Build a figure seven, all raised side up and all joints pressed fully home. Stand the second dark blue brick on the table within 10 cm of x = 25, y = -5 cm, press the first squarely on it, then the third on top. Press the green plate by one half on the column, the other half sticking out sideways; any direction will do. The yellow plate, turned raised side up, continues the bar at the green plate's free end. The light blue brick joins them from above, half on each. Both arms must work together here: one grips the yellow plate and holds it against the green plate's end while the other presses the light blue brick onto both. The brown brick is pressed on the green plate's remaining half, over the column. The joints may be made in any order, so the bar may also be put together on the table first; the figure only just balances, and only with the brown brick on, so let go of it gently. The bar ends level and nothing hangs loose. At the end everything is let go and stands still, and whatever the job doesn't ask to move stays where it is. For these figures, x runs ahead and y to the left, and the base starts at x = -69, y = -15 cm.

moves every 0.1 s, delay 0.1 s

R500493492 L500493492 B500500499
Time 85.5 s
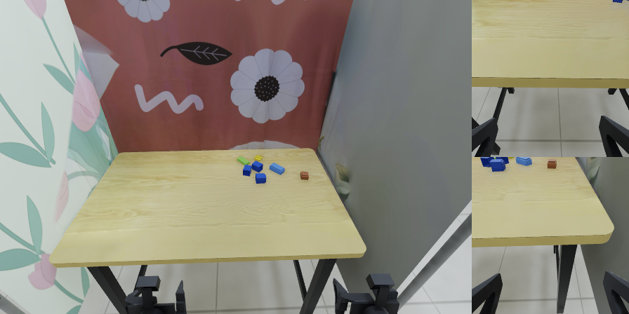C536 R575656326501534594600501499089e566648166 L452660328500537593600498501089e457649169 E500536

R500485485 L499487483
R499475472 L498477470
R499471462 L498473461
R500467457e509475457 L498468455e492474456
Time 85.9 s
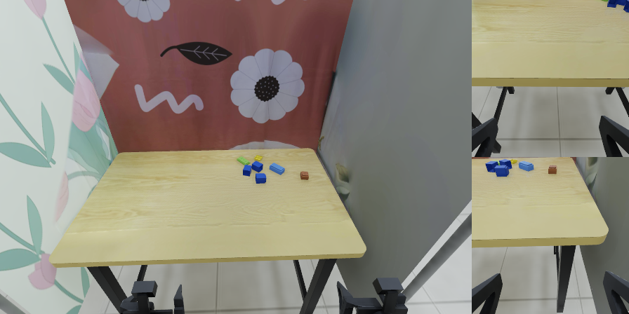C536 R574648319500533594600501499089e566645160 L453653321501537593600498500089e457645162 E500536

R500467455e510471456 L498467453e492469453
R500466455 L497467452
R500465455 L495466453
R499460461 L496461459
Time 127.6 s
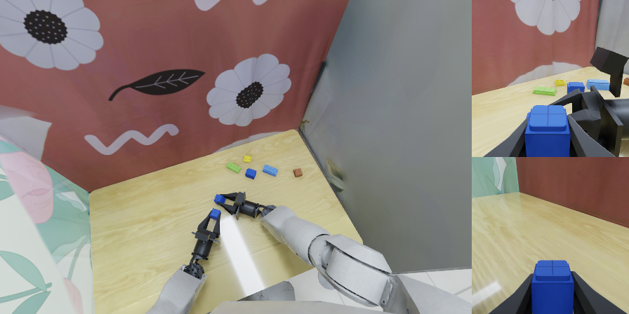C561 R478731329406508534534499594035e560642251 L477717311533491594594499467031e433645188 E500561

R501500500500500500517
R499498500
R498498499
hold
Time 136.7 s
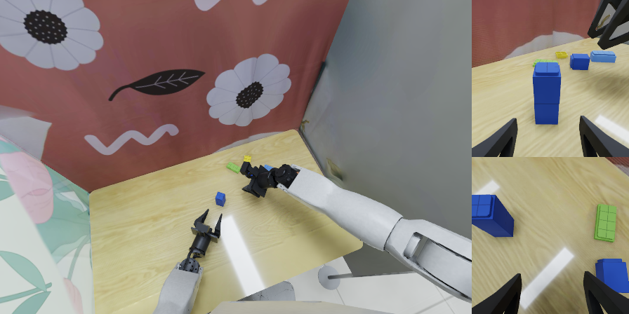C561 R505716341441578522536501593054e604632255 L476725314535512593594499465054e446646183 E500561

R504497527495500483500 L499493506
R506502527495500482500 L499493505
R507503525494500482500 L499494504
R504502524495501484500 L499496502
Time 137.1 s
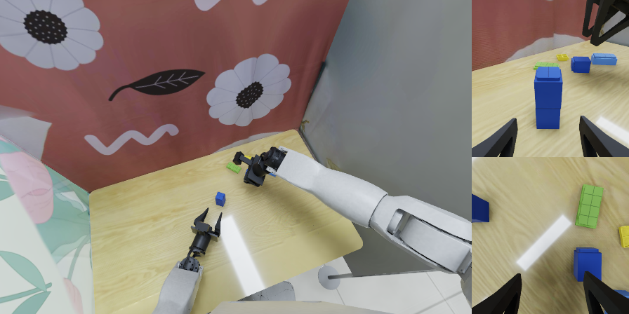C561 R508718349463592513535501593054e597627267 L476724315535511593594499465054e446646183 E500561

R500498520498500490500 L499498501
R500498516498500492500
R504501513497500491500
R506503513498501491500
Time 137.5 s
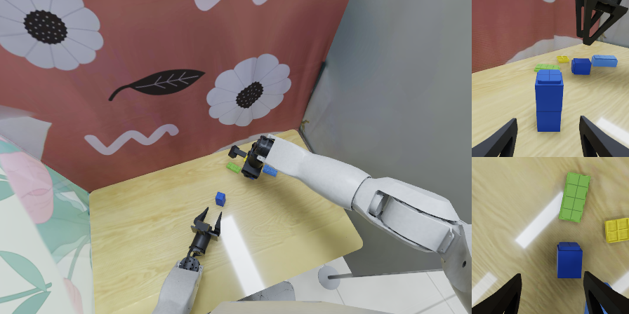C561 R509719355478597508536500593054e588624276 L476723315535510593594499465054e446646184 E500561

R502500511498500494500
R499497509499500496500
R500497510499500495500
R503500509499500494500
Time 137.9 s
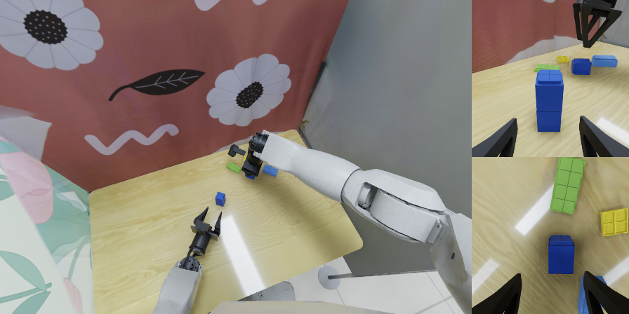C561 R511721358486599505536501593054e582622280 L476723316535510593594500465054e446646184 E500561

R503500509499500494500
R500498508499500496500
R498497506 Le505499499
R499496504 Le505499500
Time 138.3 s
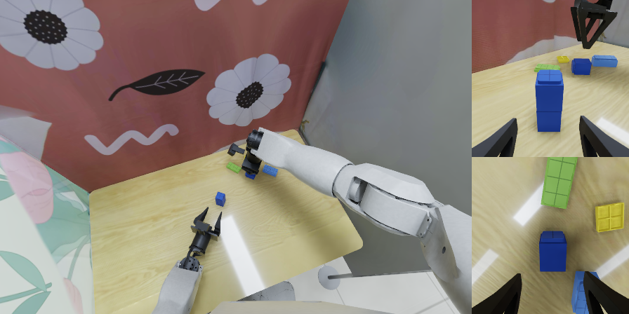C561 R512722360493600503537500593054e577620283 L476723316535510593594500465054e446646184 E500561

R501497502
R501498501 L504499499
R501498502 L502499499
R501498502
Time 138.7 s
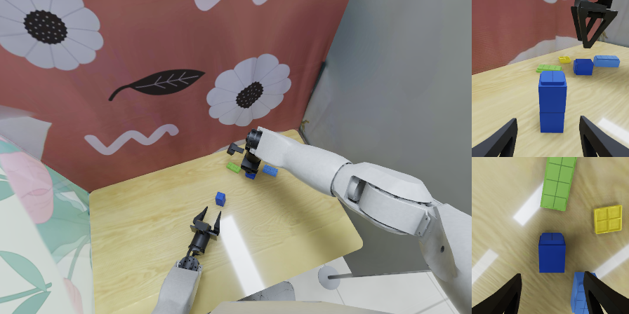C561 R511722360493600503537500593054e577620283 L475723316534510593594500465054e447646184 E500561

R500498501
hold
hold
hold
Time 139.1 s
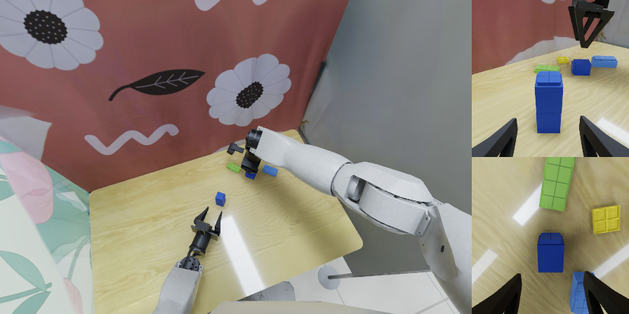C561 R511721361493600503537500593054e576620283 L476723316535510593594500465054e447646184 E500561

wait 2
R499508499
R499516498
R498519497
R495519495
R494518494
